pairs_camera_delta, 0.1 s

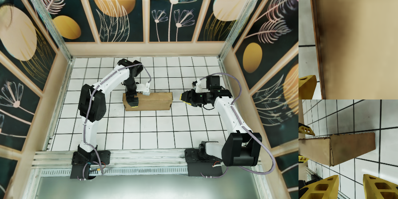R 185 0 896, -67 5 74, 70 34 62, 29. L -78 2 948, 17 67 72, 3 73 -68, 79. Camera 951, 1 -49 -87

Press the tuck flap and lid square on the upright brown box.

R: position x=+0 y=+0 z=+0 rotation rx=+0.1 ry=+0.0 rz=+0.0 grip=+1 | L: position x=-1 y=-2 z=+0 rotation rx=+0.5 ry=-0.3 rz=+0.2 grip=-9
